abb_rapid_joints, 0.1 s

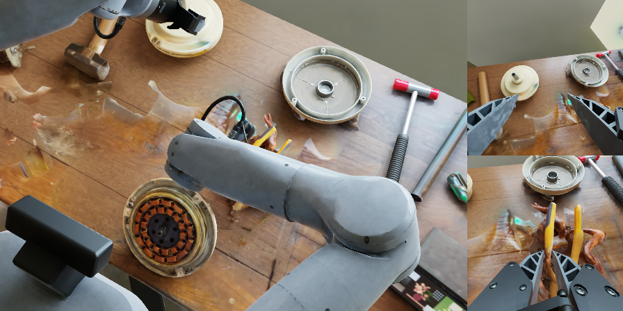R joints 2 -68 -26 -107 148 -18 -73, 429 -29 86, 50 -11 -86, -20 -98 1, 12. L joints 5 -38 -13 -96 -133 50 58, 559 179 255, 56 -11 -82, -18 -98 1, 83. Camera 3 -233 1087, 38 21 -90, 48 -88 0
T_ROB_R: MoveAbsJ [2.1,-68.4,-25.6,-107.3,148.4,-18.0,-72.6], vmax, fine, tool0;
T_ROB_R: g_MoveTo 11.6;
T_ROB_L: MoveAbsJ [5.0,-38.3,-13.0,-95.8,-133.2,50.4,58.0], vmax, fine, tool0;
T_ROB_L: g_MoveTo 82.6;

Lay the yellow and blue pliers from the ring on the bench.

T_ROB_R: MoveAbsJ [2.2,-68.4,-25.5,-107.1,148.6,-17.7,-72.6], vmax, fine, tool0;
T_ROB_R: g_MoveTo 0.0;
